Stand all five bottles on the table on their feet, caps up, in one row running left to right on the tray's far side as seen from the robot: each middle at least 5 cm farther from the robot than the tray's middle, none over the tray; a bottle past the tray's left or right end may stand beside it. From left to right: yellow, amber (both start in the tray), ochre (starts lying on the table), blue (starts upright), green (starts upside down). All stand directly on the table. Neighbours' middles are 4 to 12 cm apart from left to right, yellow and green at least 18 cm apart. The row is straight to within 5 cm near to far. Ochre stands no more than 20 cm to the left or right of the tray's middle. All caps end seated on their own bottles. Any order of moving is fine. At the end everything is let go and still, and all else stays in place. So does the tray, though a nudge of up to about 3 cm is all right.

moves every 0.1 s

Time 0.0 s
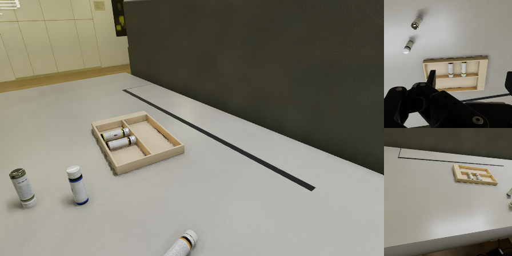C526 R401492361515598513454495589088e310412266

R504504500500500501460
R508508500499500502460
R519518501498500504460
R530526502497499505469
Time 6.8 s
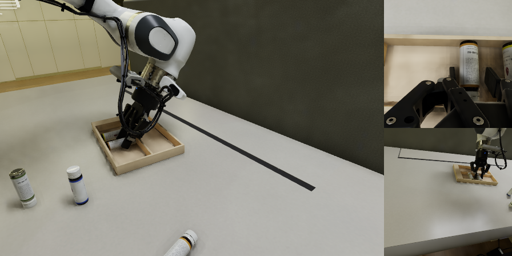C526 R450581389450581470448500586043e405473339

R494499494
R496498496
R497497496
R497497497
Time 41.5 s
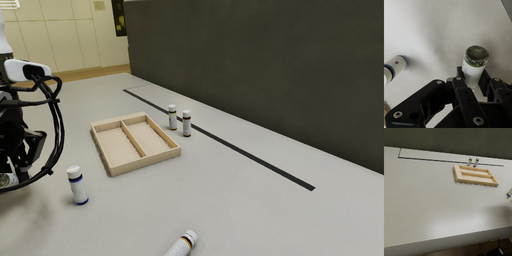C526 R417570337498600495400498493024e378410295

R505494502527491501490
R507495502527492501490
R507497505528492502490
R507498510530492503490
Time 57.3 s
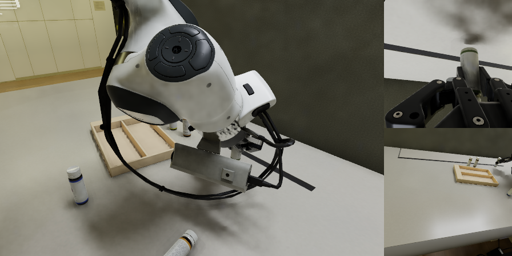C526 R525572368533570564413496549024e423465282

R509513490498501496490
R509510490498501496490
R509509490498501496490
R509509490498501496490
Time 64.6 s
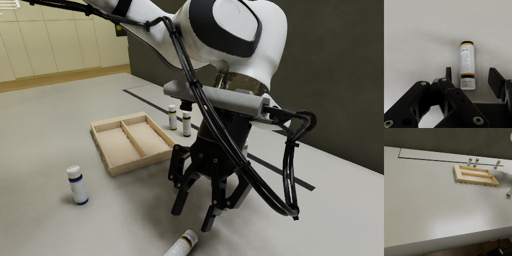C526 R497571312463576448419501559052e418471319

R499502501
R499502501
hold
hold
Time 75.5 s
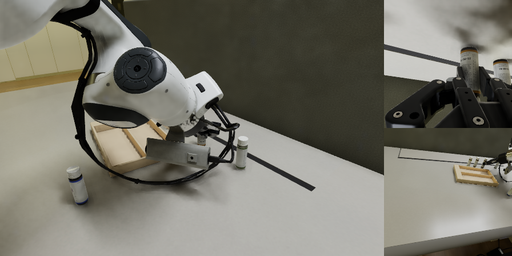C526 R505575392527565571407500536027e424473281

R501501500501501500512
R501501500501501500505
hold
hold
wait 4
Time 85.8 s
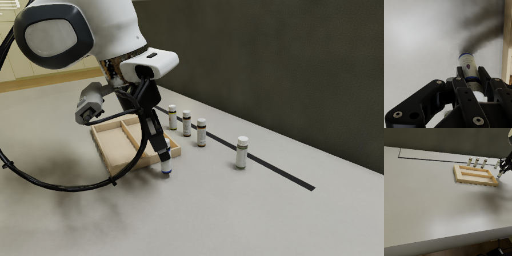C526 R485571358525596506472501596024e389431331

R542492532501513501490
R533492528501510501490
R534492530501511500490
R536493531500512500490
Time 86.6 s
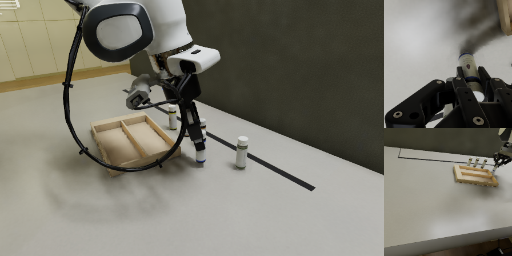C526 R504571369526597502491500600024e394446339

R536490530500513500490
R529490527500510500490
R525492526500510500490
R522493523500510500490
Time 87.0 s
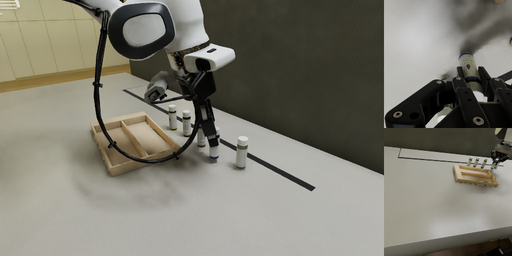C526 R512571373526597500500500600024e397453341

R520492521500510500490
R515494518500508500490
R510496515500506501490
R506498513501504501490
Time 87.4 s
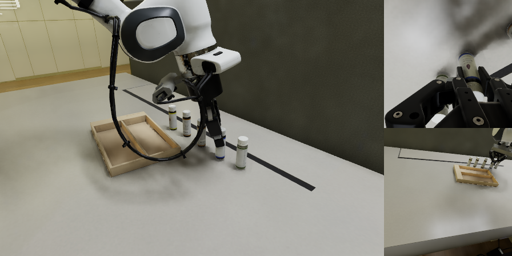C526 R516573375526596498506501600024e399459342

R504498512501504501490
R503495511501504501490
R501497511501503501490
R500500511501503501490
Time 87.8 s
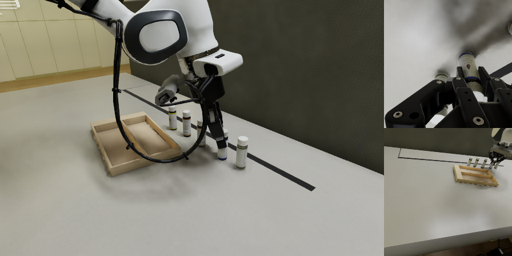C526 R517574375527596498507501600024e400461342

R499500510501503501490
R498500510501503502490
R498500510501503502490
R497500510501503502490
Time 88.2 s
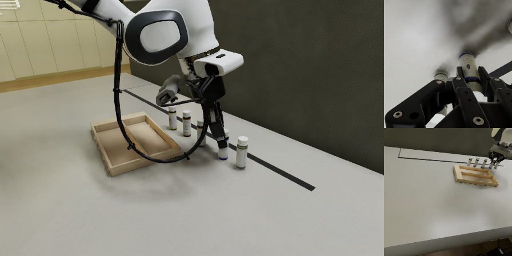C526 R518574376527596498507500600024e400461342

R497500510501503502490
R496500510501503502490
R496500509
R496500507
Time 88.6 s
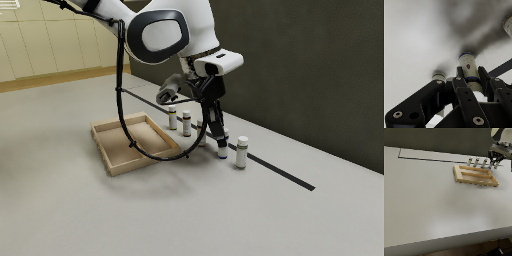C526 R518574377526596498509500600024e400462342

R497499505
R497500504
R497500503
R497500502
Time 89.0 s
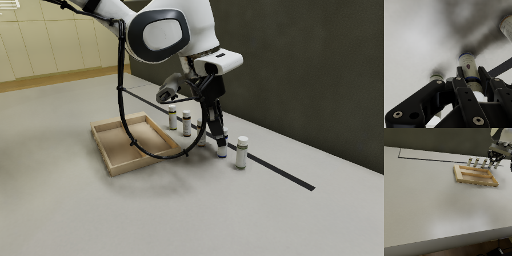C526 R517574378526597498509500600024e400462342

R498500501
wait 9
R498501500
R498503500
R498503500500500500514
R498503500500500500512
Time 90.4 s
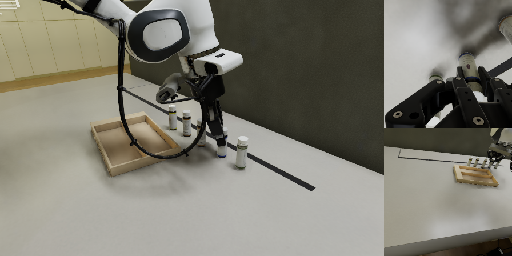C526 R517575378526597498509500600027e400462342

R498503500500500500512
R501500499500500499505
R506494498
R507490498
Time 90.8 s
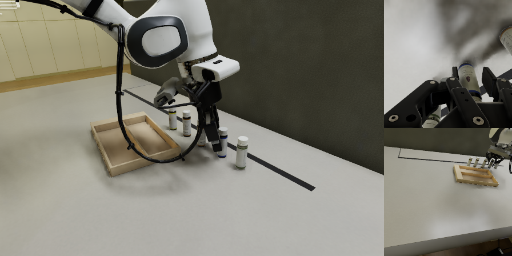C526 R515577378524597497509500600036e400463342

R507490498
R506490499
R504493499
R502496500
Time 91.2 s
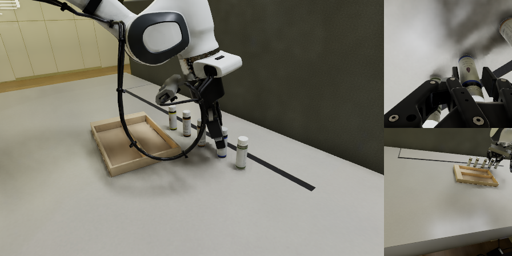C526 R517575378526597498509500600036e400462342

R500499499
R498494499500500500524
R497489499499500500524
R494471499499500501522
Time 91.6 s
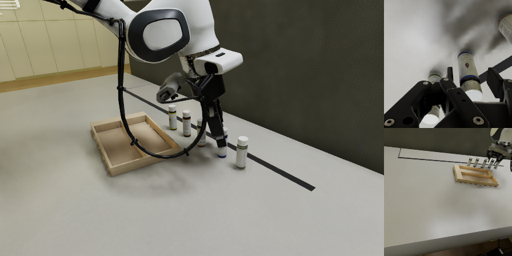C526 R518573379527596498509500600053e400461342

R490455499500500501512
R484444499
R479438498499501503500
R477450497499501504500
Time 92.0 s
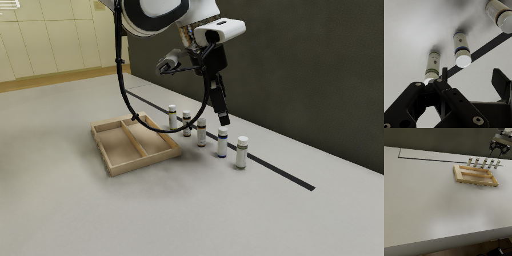C526 R519557380529596499508499600060e397453340

R477464496499501504500
R480483495499501504500
R483496494498501503500
R486502495498501503500
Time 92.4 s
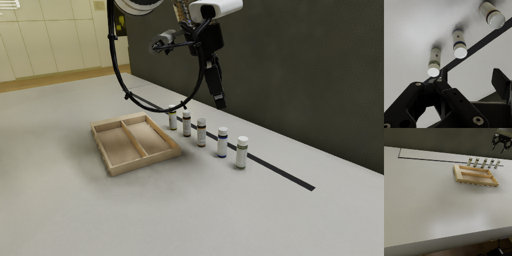C526 R516550379528596499509498600060e394446339

R488504496498501503500
R490502497
R491501497
R492500498
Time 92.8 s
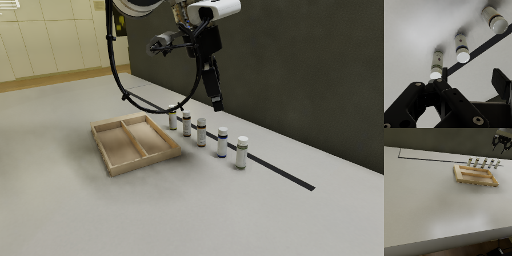C526 R515551379526596498509499600060e394446340

R494499499
R496499500
R498499500
hold
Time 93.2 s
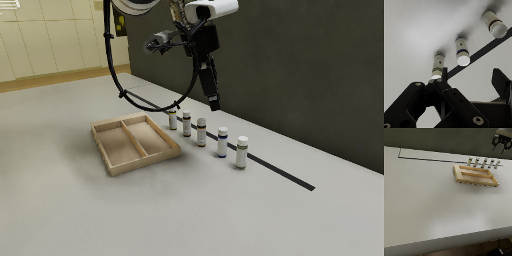C526 R513550379525597498510500600060e393445340

hold
hold
hold
hold
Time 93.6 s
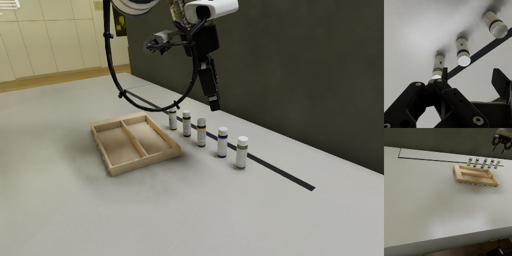C526 R513550378525597497510500600060e393445340

hold
hold
hold
hold
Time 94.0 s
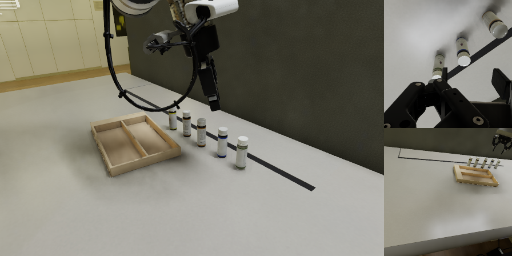C526 R513550378525597497510500600060e393445340

hold
hold
hold
hold
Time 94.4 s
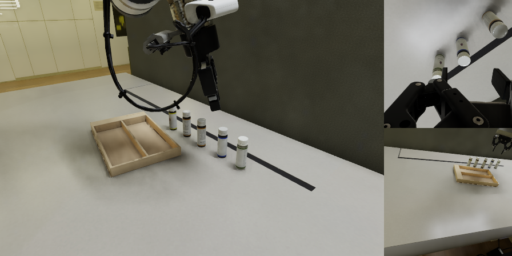C526 R513550378525597497510500600060e393445340

done
